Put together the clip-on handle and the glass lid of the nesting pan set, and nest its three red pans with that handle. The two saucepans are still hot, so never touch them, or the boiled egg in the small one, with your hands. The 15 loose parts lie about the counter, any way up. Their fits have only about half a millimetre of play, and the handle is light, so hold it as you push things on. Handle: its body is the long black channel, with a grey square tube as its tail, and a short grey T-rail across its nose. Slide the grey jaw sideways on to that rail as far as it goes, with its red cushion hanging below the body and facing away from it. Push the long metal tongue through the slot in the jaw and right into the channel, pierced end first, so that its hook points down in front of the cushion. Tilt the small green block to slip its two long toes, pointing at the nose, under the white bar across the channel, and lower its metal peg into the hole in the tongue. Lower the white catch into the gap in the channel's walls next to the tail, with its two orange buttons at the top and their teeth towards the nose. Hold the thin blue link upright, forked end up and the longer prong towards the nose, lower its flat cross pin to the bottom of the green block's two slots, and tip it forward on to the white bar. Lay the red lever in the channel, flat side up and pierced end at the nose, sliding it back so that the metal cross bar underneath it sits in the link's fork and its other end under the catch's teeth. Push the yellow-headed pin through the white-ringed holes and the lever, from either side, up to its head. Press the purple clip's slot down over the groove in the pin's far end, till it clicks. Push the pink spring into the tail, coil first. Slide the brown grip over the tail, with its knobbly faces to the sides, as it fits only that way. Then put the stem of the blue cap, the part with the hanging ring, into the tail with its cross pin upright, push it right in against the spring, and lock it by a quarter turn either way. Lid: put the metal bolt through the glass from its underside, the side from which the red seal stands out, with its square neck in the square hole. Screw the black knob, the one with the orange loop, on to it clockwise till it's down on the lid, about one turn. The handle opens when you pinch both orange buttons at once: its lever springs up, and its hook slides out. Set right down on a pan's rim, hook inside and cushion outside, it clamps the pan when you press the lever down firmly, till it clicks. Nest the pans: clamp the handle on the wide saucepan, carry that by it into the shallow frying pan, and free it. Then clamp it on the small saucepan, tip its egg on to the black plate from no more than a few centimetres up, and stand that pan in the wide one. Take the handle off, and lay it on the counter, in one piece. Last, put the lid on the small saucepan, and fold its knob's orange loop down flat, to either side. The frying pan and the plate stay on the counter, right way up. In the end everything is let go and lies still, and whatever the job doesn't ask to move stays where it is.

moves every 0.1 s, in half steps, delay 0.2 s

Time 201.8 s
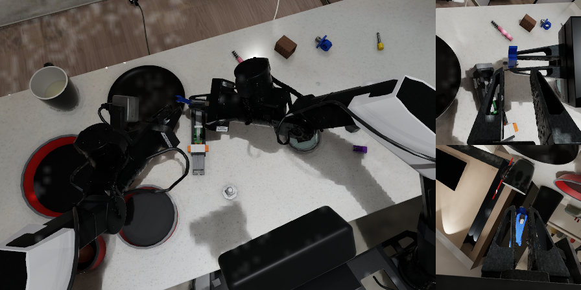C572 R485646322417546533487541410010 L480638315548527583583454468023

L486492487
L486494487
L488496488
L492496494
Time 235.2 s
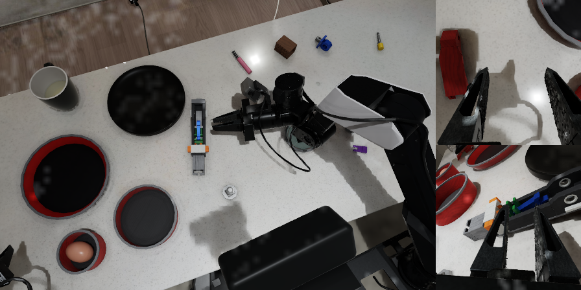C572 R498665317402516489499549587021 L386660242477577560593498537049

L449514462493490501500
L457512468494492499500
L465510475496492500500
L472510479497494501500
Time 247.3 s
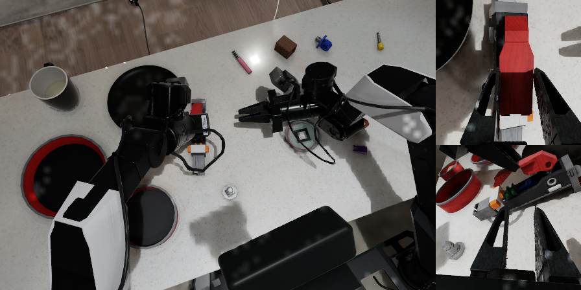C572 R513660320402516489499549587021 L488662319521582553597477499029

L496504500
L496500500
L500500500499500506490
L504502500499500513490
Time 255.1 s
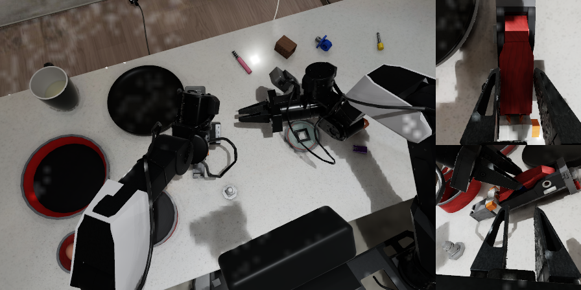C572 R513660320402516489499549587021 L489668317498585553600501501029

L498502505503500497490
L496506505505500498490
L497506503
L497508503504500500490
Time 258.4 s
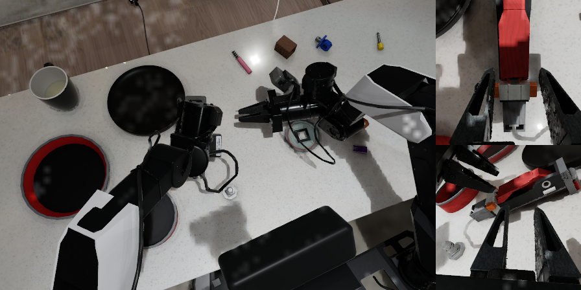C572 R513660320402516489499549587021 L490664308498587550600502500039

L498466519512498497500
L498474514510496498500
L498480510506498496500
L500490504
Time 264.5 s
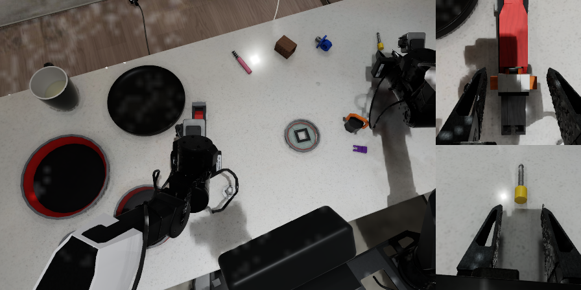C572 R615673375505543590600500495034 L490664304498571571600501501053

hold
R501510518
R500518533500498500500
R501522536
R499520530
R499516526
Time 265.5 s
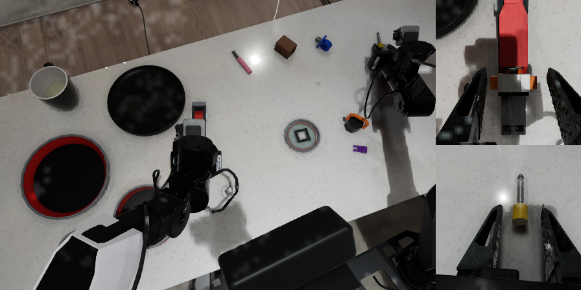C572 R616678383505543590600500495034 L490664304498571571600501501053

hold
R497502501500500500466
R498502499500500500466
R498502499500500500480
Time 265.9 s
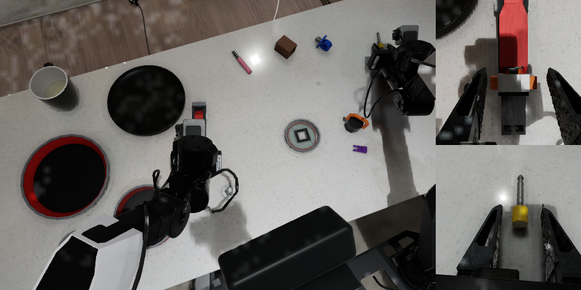C572 R615678384505542590600500495021 L490664304498571571600501501053

R500502500500500500488
R498500499500500500488
R500502500500500500488
hold
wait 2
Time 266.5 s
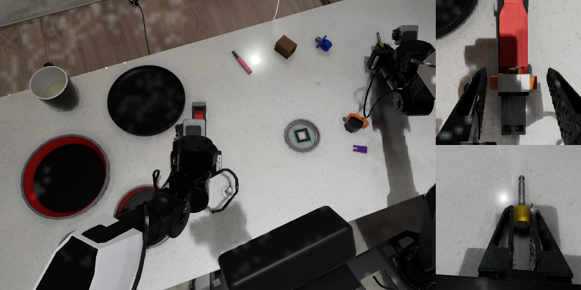C572 R615678384504542591600500495013 L490664304498571571600501501053

hold
R501486498
R503472497
R505460498
R503448503
R505460504
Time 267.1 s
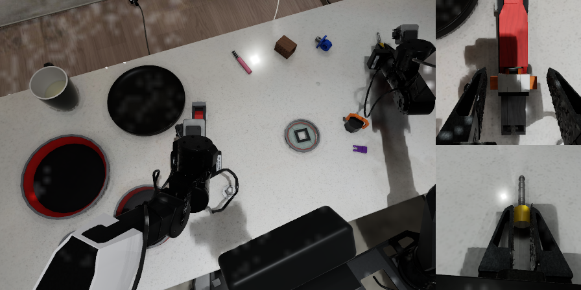C572 R615676383504544590600500495013 L490664304498571571600501501053

R507474503
R508486501
R508492501
R506492501
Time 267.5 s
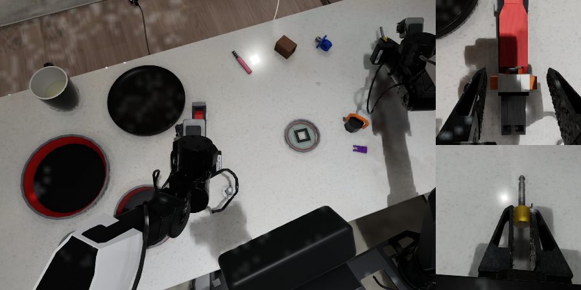C572 R615672384504543590600500495013 L490664304498571571600501501053

R506492501
R504494500
R504494502
R501496503
hold
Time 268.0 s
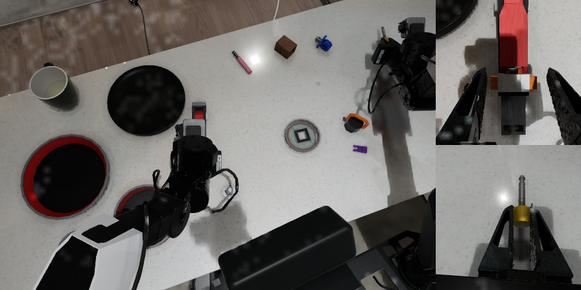C572 R615671384504543590600500495013 L490664304498571571600501501053

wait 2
L498514514
L496528529
L495540535
L495540531
L496528523
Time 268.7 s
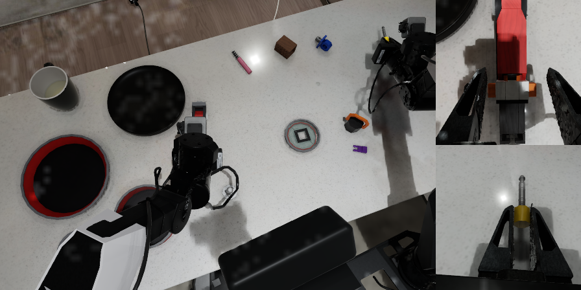C572 R616671384504543590600500495013 L490667307499571571600501501053

L498520519
L496518518
L497518516
L499514513
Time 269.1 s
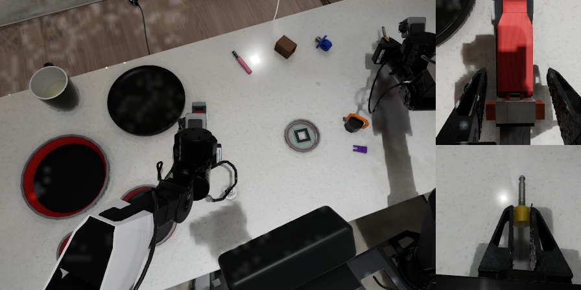C572 R616671384504543590600500495013 L490671311498571571600501501053

L499512513
L499514513
L497516512
L497512507
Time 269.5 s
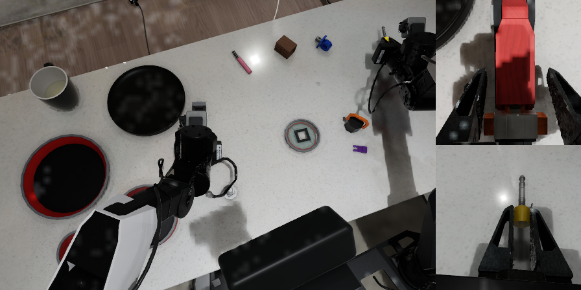C572 R616671384504543590600500495013 L490673313498571571600501501053

L497508507
L497508507
L498508505
L498508504
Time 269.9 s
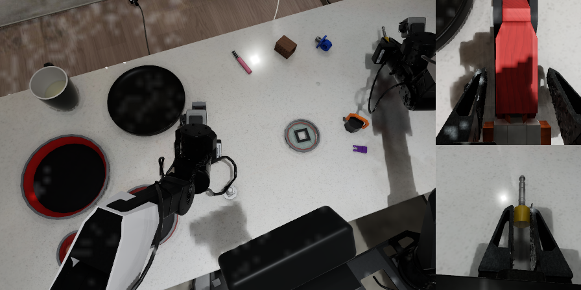C572 R616671384504543590600500495013 L490674314498571571600501501053

L499504502500500500460
L499502502500500500460
L497504501500500500460
L499504502500500500467
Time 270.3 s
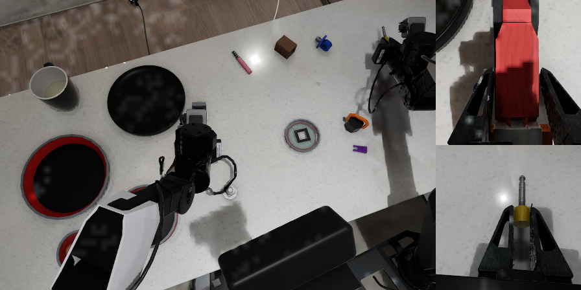C572 R616671384504543590600500495014 L490675314498571571600501501034

L499502502500500500467
L497504501500500500467
hold
hold
hold
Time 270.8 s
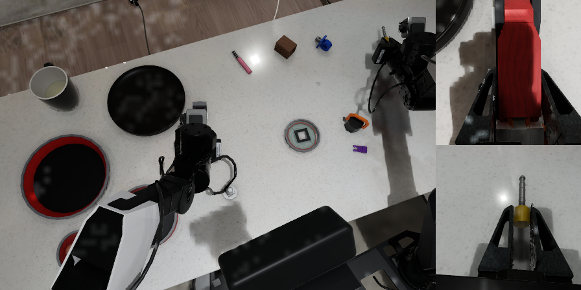C572 R616671384504543590600500495014 L490675314499570571600501501034

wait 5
R475488487497488501490
R449476473494478504490
R439466466493476506490
R433466463493474506490
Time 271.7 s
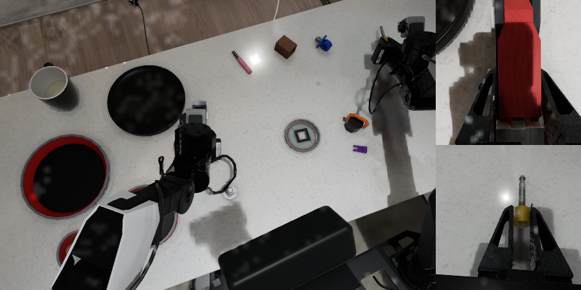C572 R611669381496545589600501504014 L490675315498570571600501501034

R431468463491472505490
R439474466492474503490
R439474466494474504490
R433478463493472506490
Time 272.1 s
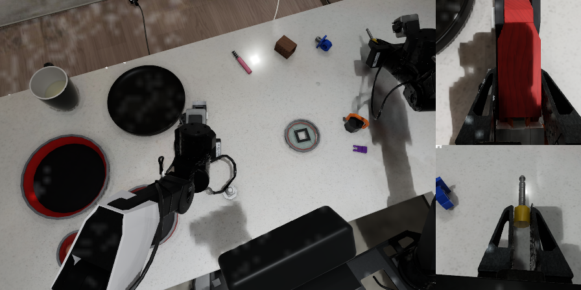C572 R600664376481548585598504519014 L490675315499570571600501501034

R439484466493476506490
R437484465495476506490
R432488461493472506490
R439490464493474506490
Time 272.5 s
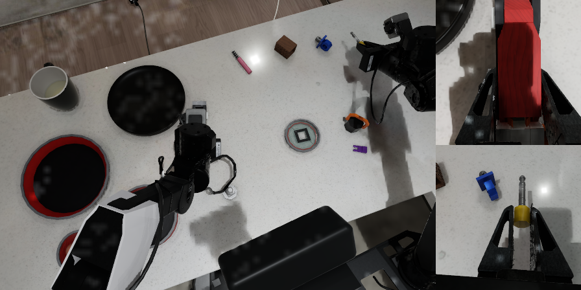C572 R587660369463551578592509538014 L490675315499570571600501501034

R439492466493474506490
R434494462493472506490
R440494467495476506490
R439492466497476507490
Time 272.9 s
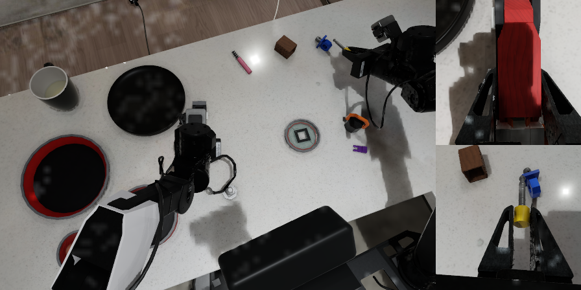C572 R577659363450552569585514551014 L490675315499570571600501501034

R433496463495472506490
R439500464495474506490
R439502464495474506490
R434502462494472508490
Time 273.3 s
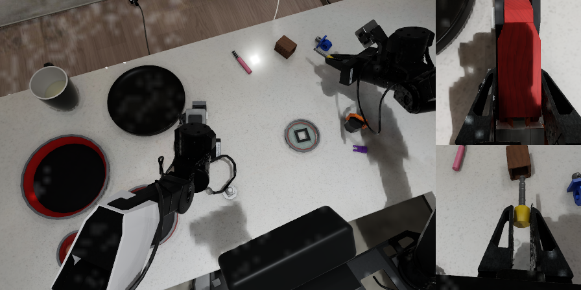C572 R566658357437552558574519564014 L490675315499570571600501501034

R439502466495474506490
R439504466495474506490
R433506463494472508490
R440508467494476508490
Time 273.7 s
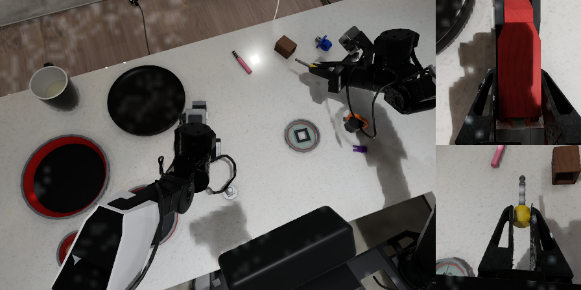C572 R555658351426550545561523575014 L490675315499570571600501501034

R441510465494476508490
R435512460494472508490
R438512463494474508490
R439516464494474508490
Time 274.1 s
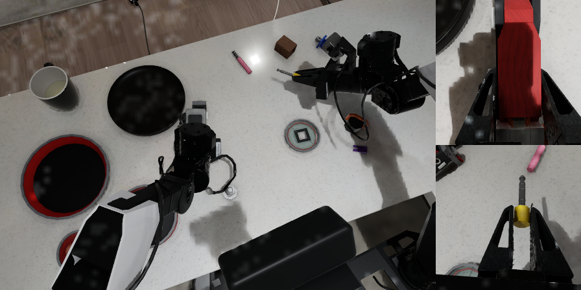C572 R542659344416546528544530585014 L490675315499570571600501501034

R436520462494474508490
R439520464494476508490
R438524461494474508490
R437528461493474510490
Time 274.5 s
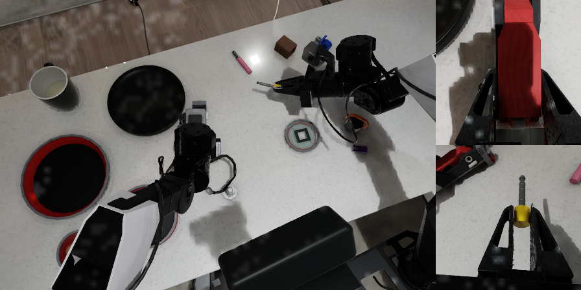C572 R531662337410541512528534590014 L490675315499570571600501501034

R440528462493474510490
R445532466494476508490
R451528472497480507490
R458526472495484506490
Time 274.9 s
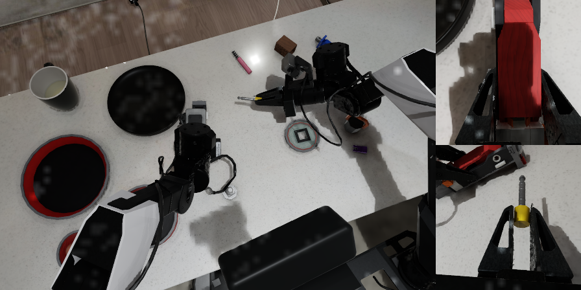C572 R522665332407536498513537592014 L490675315499570571600501501034

R465522475495486506490
R471518481498488505490
R478514486498492504490
R481508489497494501490
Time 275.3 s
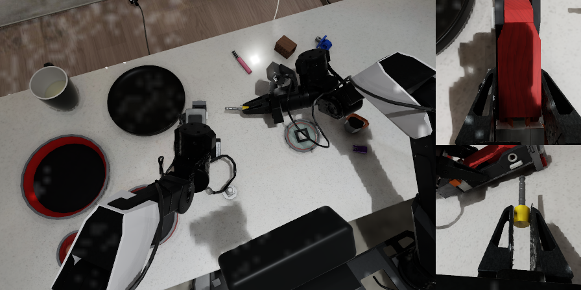C572 R515670328406533489503540592014 L490675315499570571600501501034

R483506490
R483504490497496501490
R483506490
R482508492497496501490
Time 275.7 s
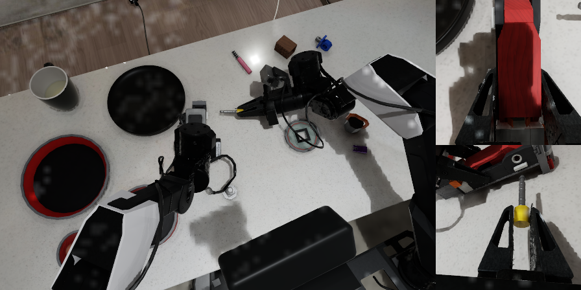C572 R512671327406532487500540592014 L490675315499570571600501501034

R482506492
R488504492
R494502493
R496502494
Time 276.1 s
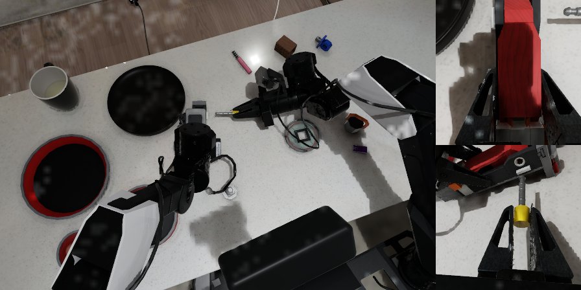C572 R510671327406531485498540592014 L490675315499570571600501501034

R497502497
R497502497
R498502495
R498502495
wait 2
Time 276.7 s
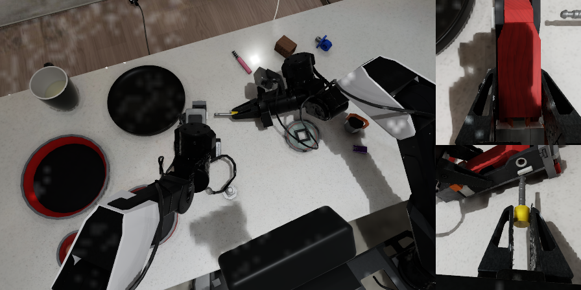C572 R509671326406531485498540591014 L490675315499570571600501501034

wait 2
R493498501
R487496501
R486496502502500501490
R486496502
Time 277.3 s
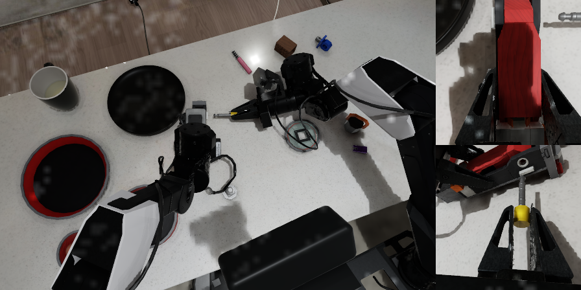C572 R508671326406531484498541591014 L490675315499570571600501501034

R485498504
R486498502
R493498501
hold
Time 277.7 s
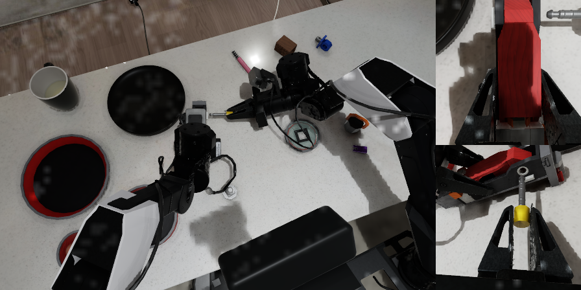C572 R506671326406531484498540591014 L490675315499570571600501501034

hold
hold
R498498504
R498498504502500501490
R498498504
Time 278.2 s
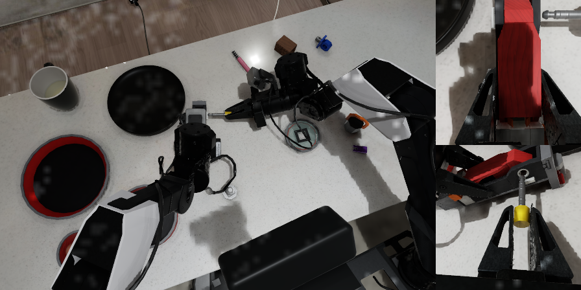C572 R505671326406531484498541591014 L490675315499570571600501501034

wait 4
R498498499
R496498500
R494498499
R492500499
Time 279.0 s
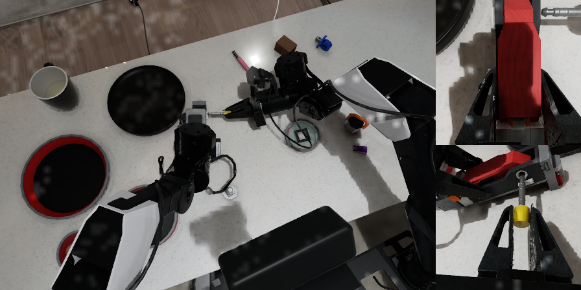C572 R505670327406530484498540592014 L490675315499570571600501501034

R492502499
R492502499
R489500500
R485498500
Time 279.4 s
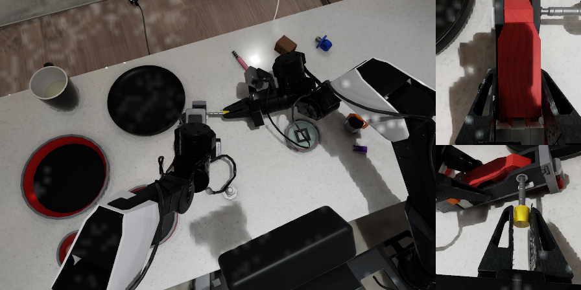C572 R504671326406530484498540592014 L490675315499570571600501501034

R483498499
R485498500
R483498499
R481498498 L505498498
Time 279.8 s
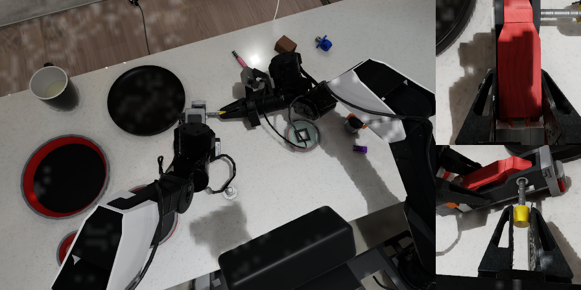C572 R502671326406531484498540592014 L489675315498570571600501502034

R479498497 L507498499
R480498495 L508500497
R478498495 L511500496
R476498494 L512500497
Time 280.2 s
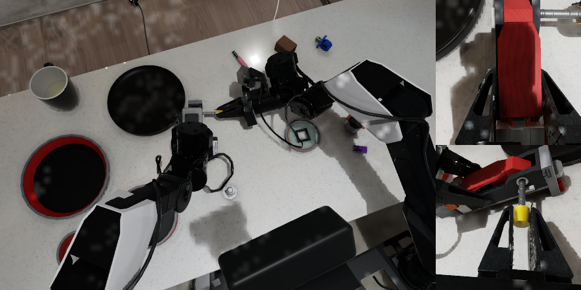C572 R500671327406531485498540592014 L487675315496570571600502504034

R474498495 L515500496
R480498495 L505500498
R485498500
R485498500 L496500500
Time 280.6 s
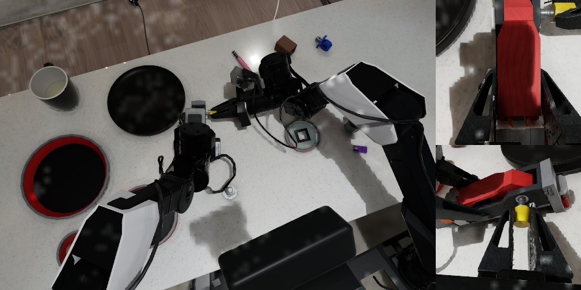C572 R495671326406531484498540592014 L489675315498570571600501501034

R485498500 L496500500
R483498499 L496500500
R483498499 L496500500
R481498498
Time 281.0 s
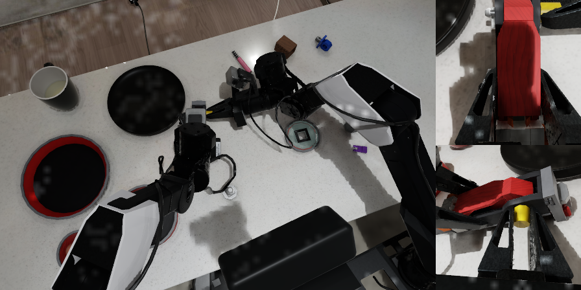C572 R493671326406531484498540592014 L489675315498570571600501502034

R486498498
R490498498 L504500500
R495498498 L507500499
R495498498 L507500499
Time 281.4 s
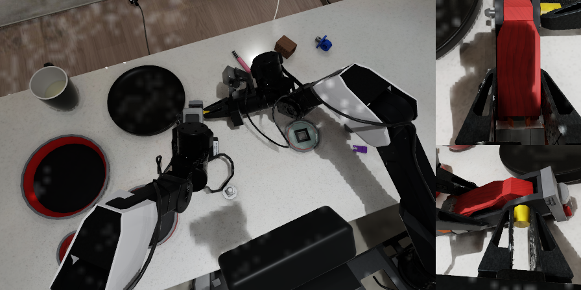C572 R492671327406531484498540591014 L488675315497570571600501503034

R495498498 L507500499
R495498498 L505500498
R495498498 L505500498
R495498498 L504500500
R495498498 L505500498
R500498500500500500514 L504500500
R506498501500500500512 L504500500
R506498501500500500510 L505500498
R506500501 L504500500
R515496505 L504500500
